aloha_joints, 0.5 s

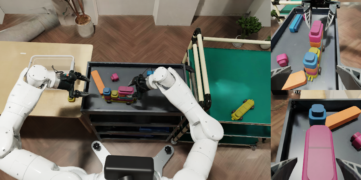R joints -23 -60 25 -75 26 31 64, 501 24 215, 3 70 -71, 100 -2 2, 57. L joints -14 -21 21 -78 -60 4 -71, 470 243 298, 16 -77 -62, -98 -17 -4, 67. Camera 8 -3 1199, 45 0 -89, 4 -100 3
[-0.245, -0.362, 0.361, -1.354, -1.039, 0.069, -1.242, 0.89, -0.399, -1.039, 0.435, -1.301, 0.462, 0.546, 1.115, 0.76]

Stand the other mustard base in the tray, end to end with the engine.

[-0.245, -0.362, 0.361, -1.354, -1.039, 0.069, -1.242, 0.91, -0.428, -0.801, 0.598, -1.582, 0.587, 0.846, 0.994, 0.85]
